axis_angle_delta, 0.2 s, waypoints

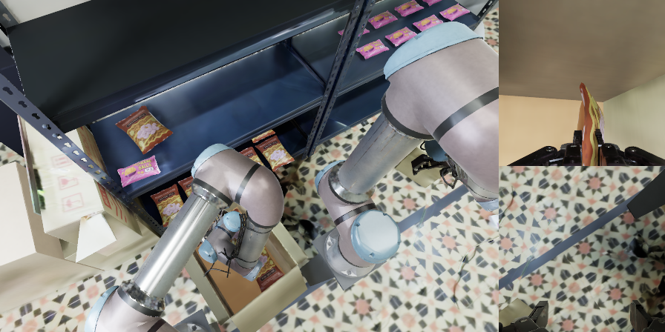R 76 -660 595, 1 -1 -100, 55 83 0, 87. L 361 88 174, 23 36 -91, 96 10 28, 16. Camera 9 74 1481, 39 -22 -89, -49 -87 0

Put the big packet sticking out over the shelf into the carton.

right position: 0.1 0.1 0.1; rotation: 0.93 0.25 -0.26 0.3; gripper: 8.7
left position: 0.0 0.9 -2.4; rotation: 0.91 -0.34 -0.22 0.5; gripper: 5.6
